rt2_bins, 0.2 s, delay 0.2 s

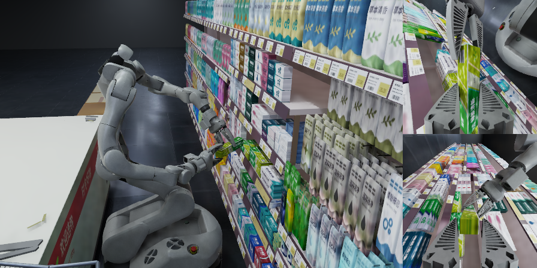R 326 -30 673, 72 69 1, 2 -3 100, 72. L 390 32 672, 46 -48 -75, -51 54 -67, 59. Camera -47 -1754 1419, 14 93 -34, 99 -15 0

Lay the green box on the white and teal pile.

0 131 130 128 128 128 128 100 128 128 128 128 128 128 143
